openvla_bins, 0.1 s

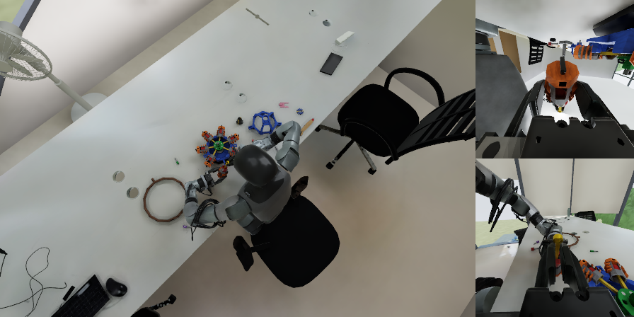R -49 26 1113, -84 48 -24, -53 -79 30, 6. L -74 68 1174, 86 -42 30, -50 -82 28, 44. Camera 1235, -1 -30 -95

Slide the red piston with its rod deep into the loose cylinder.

128 128 129 128 128 128 0 128 128 128 128 128 128 0
